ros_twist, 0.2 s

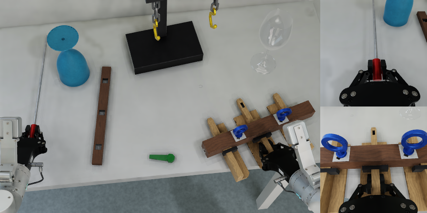R 481 -226 28, 79 28 -55, 33 -94 0, 14. L 540 335 55, 90 -6 -44, -6 -100 0, 15. Camera 93 53 1040, 45 -2 -89, -5 -100 0

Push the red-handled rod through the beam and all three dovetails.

right_twist: {linear: {x: 0.000, y: -0.001, z: -0.005}, angular: {x: 0.00, y: 0.00, z: 0.00}}
right_gripper: {position: 0.000}
left_twist: {linear: {x: -0.122, y: 0.059, z: 0.060}, angular: {x: -0.06, y: -0.31, z: -0.18}}
left_gripper: {position: 0.000}
